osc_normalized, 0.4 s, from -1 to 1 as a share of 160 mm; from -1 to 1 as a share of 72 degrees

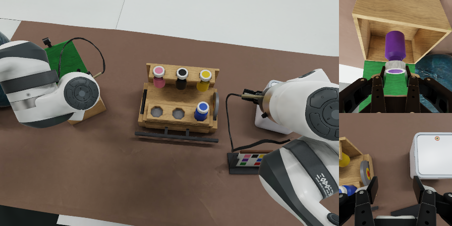R 514 -205 237, 55 -8 -83, -14 -99 0, 59. L 542 404 135, 46 51 -72, -74 67 1, 38. Camera 181 24 777, 42 4 -91, 13 -99 1

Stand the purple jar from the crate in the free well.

[0.000, 0.000, 0.000, 0.000, 0.000, 0.000, -0.36, -0.072, -0.445, 0.175, 0.016, -0.052, -0.129, 1.00]
